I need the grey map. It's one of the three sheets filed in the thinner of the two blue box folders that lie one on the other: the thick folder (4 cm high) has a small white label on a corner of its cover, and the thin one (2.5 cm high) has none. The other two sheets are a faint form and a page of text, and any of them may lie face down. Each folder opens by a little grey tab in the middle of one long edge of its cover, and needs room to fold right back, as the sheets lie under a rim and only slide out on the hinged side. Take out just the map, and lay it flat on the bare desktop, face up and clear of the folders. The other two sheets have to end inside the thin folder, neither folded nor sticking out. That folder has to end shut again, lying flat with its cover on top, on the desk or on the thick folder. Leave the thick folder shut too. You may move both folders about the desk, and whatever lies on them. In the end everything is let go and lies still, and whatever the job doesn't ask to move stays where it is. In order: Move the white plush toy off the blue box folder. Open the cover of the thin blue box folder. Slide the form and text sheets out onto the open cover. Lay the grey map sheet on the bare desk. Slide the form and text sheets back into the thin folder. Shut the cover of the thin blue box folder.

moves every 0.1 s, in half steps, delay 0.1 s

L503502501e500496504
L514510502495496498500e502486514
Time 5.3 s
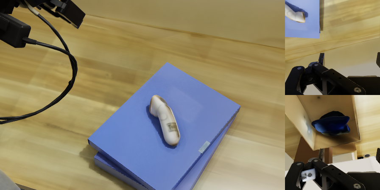C553 R614648304524589538416499555087e519600189 L464645405524588541417497555088e393600274

L529520507489490496500e504468533
L548530509485484496500e509450553
L560538511480480496500e515442568
L569548508478478495500e523438580
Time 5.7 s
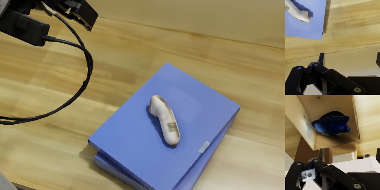C553 R614648304524589538416499555087e519600189 L470650406523591535412504548088e394594280

L578558507476474495500e533434588
L584568502475472498500e543438597
L587576494475470503500e554442601
L589582489476468504500e566450602
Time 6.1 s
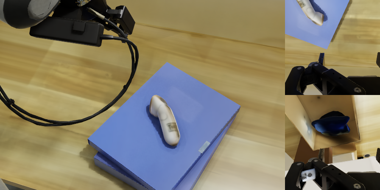C553 R614648304524589538416499555087e519600189 L486664406519596522405513528088e401582298

L588590480476466506500e575458598
L583594474479466507500e580470591
L574594469482468508500e583480583
L568590465484470509500e583488572
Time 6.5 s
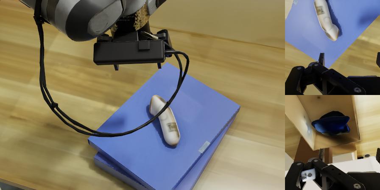C553 R614648304524589538416499555087e519600189 L502683401510599509401510502088e416575317

L559584465487474510500e580496561
L547576468491476509500e573502551
L535562471493480508500e558504537
L524546476494486507500e542506525
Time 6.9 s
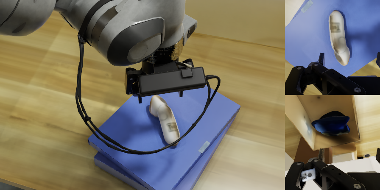C553 R614648304524589538416499555087e519600189 L514702393502600501402502481088e432574329

L516526486497492503500e527504516
L508510499e511502506
hold
hold
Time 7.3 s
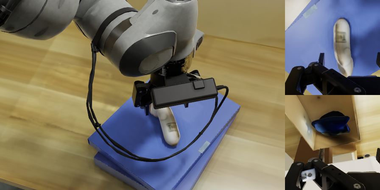C553 R614648304524589538416499555087e519600189 L516705391500600500403500477088e436574332

hold
hold
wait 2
L503526503500498500488
L506554508500494500488
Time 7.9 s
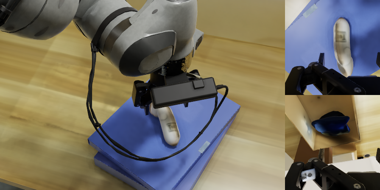C553 R614648304524589538416499555087e519600189 L516706391500600500403500477086e437574333

L509568509500494500482
L509560509500496500492
L506538504500498500488
L503534503500500500495
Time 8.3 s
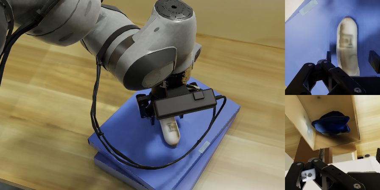C553 R614648304524589538416499555087e519600189 L517717392500600500403500474066e445576337

L503520503500500500460
L503508501500500500460
L501498502500500500460
L500498500500500500460
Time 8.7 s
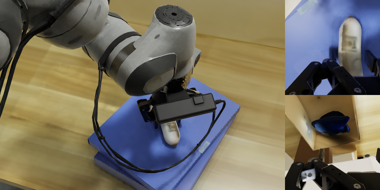C553 R614648304524589538416499555087e519600189 L517721393500600500403500474048e448578339

L500500500500500500460
L500500500500500500462
L500500500500500500462
L500500500500500500462
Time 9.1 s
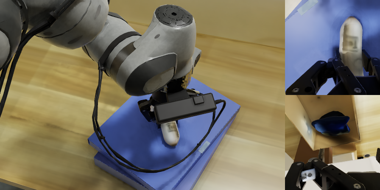C553 R614648304524589538416499555087e519600189 L517721393500600500403500474038e448577339

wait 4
L500478500
L500454500
L500438500
L498440501
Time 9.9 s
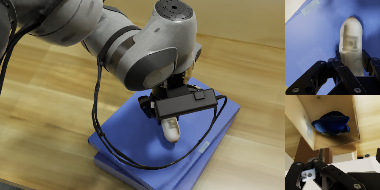C553 R614648304524589538416499555087e519600189 L517715393501600500403501474038e445576337

L498470501
L499492503
L499504503
L502502504
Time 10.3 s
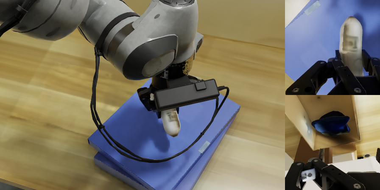C553 R614648304524589538416499555087e519600189 L517709392500600500403500474038e440575334

hold
hold
hold
hold
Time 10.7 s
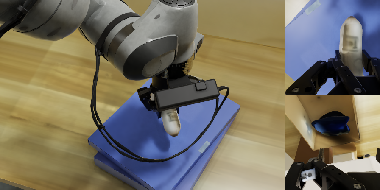C553 R614648304524589538416499555087e519600189 L517710393500600500403500474038e440575335

hold
L475502518500490500490
L449504534500480500490
L441504535500482500490
L447502528500482500490
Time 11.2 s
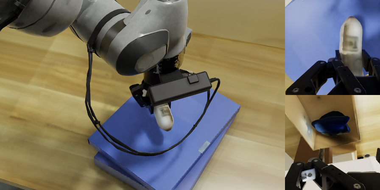C553 R614648304524589538416499555087e519600189 L511710397500600500406500465038e439575335

L449502527500478500490
L449504532500480500490
L447502533500482500490
L448504530500480500490
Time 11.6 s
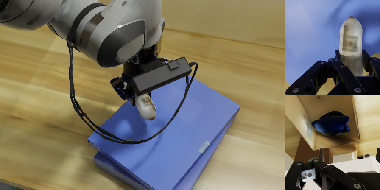C553 R614648304524589538416499555087e519600189 L500711404500600500412500452038e436574335

L449504532500480500490
L446502531502480499490
L448502530500480500490
L448502530500482500490
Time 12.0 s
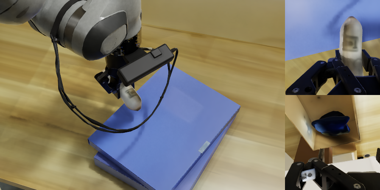C553 R614648304524589538416499555087e519600189 L489712411500600500421500439038e433574336

L447504533500482500490
L449506532500480500490
L450508531500480500490
L456526529500484500490
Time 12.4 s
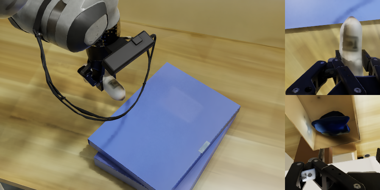C553 R614648304524589538416499555087e519600189 L476713418500600500432500427038e433575338

L465542524500486500490
L471542519500488500490
L485548511
L499556503
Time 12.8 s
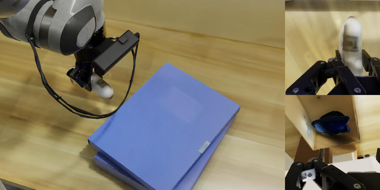C553 R614648304524589538416499555087e519600189 L471720422500600500438500422038e436576343

L501556502
L501554502
L503548501
L498548501
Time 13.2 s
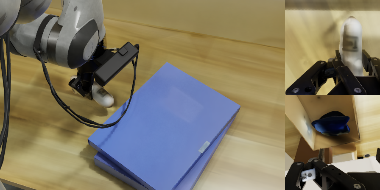C553 R614648304524589538416499555087e519600189 L470731422500600500438500422038e443579350

L502542504
L505512502502500499522
L502502499500500500522
L499498498500500500522
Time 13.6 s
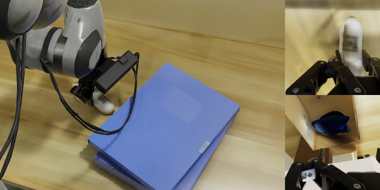C553 R614648304524589538416499555087e519600189 L470737423500600500438500422045e447582355

L499500498499500498515
L499500498499500498506
hold
hold
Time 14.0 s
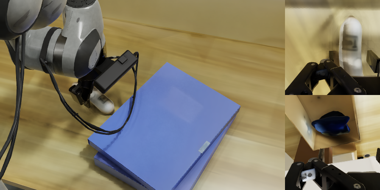C553 R614648304524589538416499555087e519600189 L470737423500600500438500422060e446582354

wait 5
L500464500
L500428500
L502400495
L504404489
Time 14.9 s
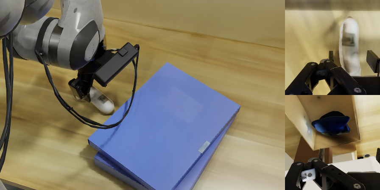C553 R614648304524589538416499555087e519600189 L471727423501600500438501422060e441579349

L512410488499500503490
L518406487499500503490
L510440493501500502493
L501482497
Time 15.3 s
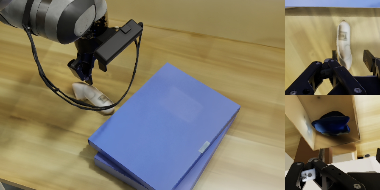C553 R614648304524589538416499555087e519600189 L473708421501600500438500422049e430574336

L496514502
L500506504
L502498504
hold
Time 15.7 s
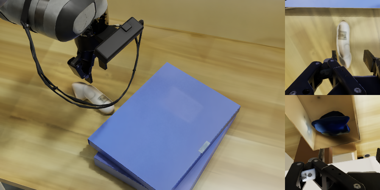C553 R614648304524589538416499555087e519600189 L473708421500600500438500422050e428574335

hold
hold
L515502495498510505500e510502507
L556506484496538515500e535504519
L613512464493574529500e570510534
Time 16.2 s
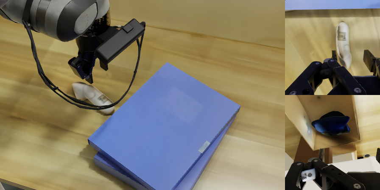C553 R614648304524589538416499555087e519600189 L477708419496600499428497430050e433575336

L659518440492602541500e604520537
L679518415493616549500e623530526
L680514397495620553500e631538503
L676512379497626556500e636544476
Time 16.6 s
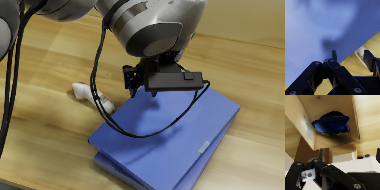C553 R614648304524589538416499555087e519600189 L505712406471596506404472490050e449579340

L674514361504612553500e633552460
L622510391506578539500e594544460
L555500456503542521500e539522480
L517496494499514507500e510506498
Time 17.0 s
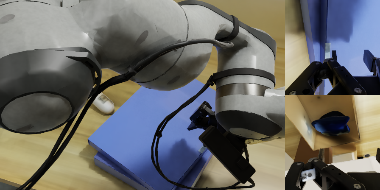C553 R614648304524589538416499555087e519600189 L536714380456582537436442551050e471587333

hold
hold
hold
hold
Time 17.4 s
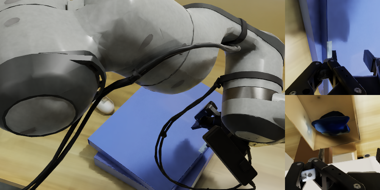C553 R614648304524589538416499555087e519600189 L536714380455582537437442552050e472588333

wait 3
L501520497
L503542497
L502556499
L501550502
L496522511
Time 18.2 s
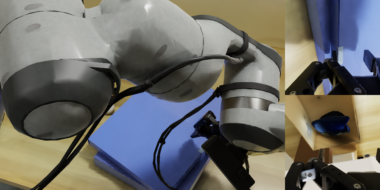C553 R614648304524589538416499555087e519600189 L536722379455582536437443552050e476590334

L489504514
L487488515
L489478509
L490460507
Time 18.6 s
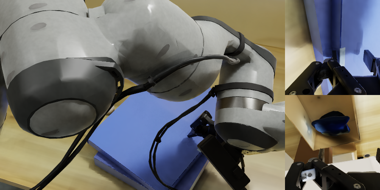C553 R614648304524589538416499555087e519600189 L535723381456582536437443552050e476590334

L488448508
L482430514
L478420519
L468408525
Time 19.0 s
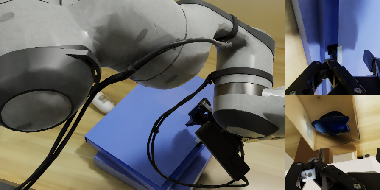C553 R614648304524589538416499555087e519600189 L532710384456582536437443552050e467585333

L460402529
L448406536496500495500
L443412543494500492500
L433428552487500486493
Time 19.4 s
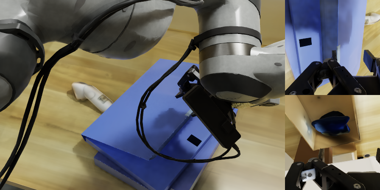C553 R614648304524589538416499555087e519600189 L525693390457583535436445553050e454579332

L430438553483500481493
L434458549481500478482
L443470543484502479487
L450478536485502481490
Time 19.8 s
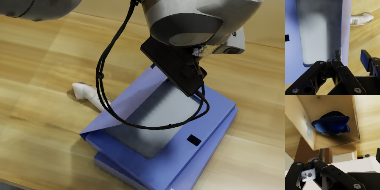C553 R614648304524589538416499555087e519600189 L510680402471593524428463559031e434574331

L472490521491500489500
L467488524490500487486
L462490528486500484486
L450486540485500481489
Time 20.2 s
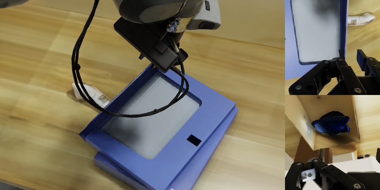C553 R614648304524589538416499555087e519600189 L505678407479596517426473561023e426574330

L445490542485502481490
L454498534485502481492
L469502525488500488492
L464498527490500487491
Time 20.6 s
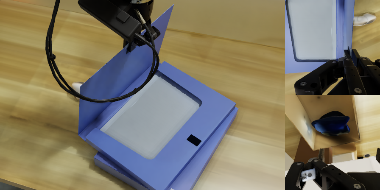C553 R614648304524589538416499555087e519600189 L494676415492599506423490563008e418574330

L465498529487500486492
L465498529490500487494
L482498513496502495500
L511500491
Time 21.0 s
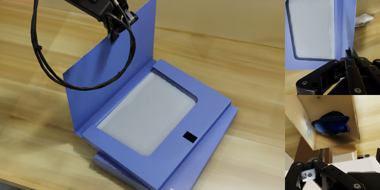C553 R614648304524589538416499555087e519600189 L487676421501600500423501563004e415574331

L520500476501494502500
L520498467500490500496
L527498453500490500496
L523498459500490500496
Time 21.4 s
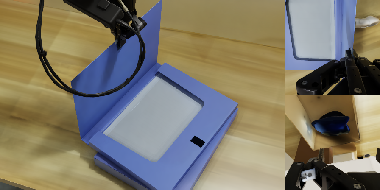C553 R614648304524589538416499555087e519600189 L491676415500600500420500560004e415574330

L516498471500492500496
L510498483
L509498485
L508498483500496500496
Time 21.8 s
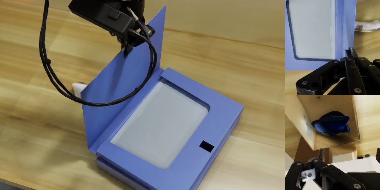C553 R614648304524589538416499555087e519600189 L494676411500600500418500557004e414574328

L511498480
L510498483499496498496
L507498486
L508498483499496498496
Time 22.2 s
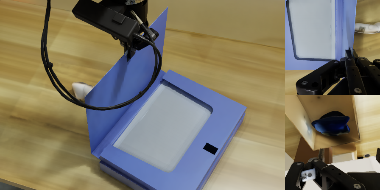C553 R614648304524589538416499555087e519600189 L496676408500600500416500555004e413574328

L511498484
L507500490
L503500497
hold
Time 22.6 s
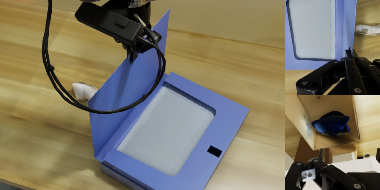C553 R614648304524589538416499555087e519600189 L497676406500600500416500554004e413575327

hold
L475500513497498493518
L450502529492498486518
L431504542490500483517
